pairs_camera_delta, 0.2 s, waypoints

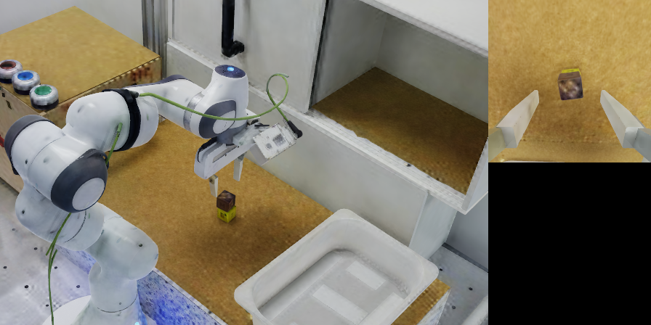R -47 55 1760, -5 77 64, 65 -45 60, 79. Camera 1284, 6 -77 -64

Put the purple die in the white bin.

position x=+1 y=+18 z=+13 rotation rx=+0.3 ry=-0.2 rz=+0.4 grip=+1
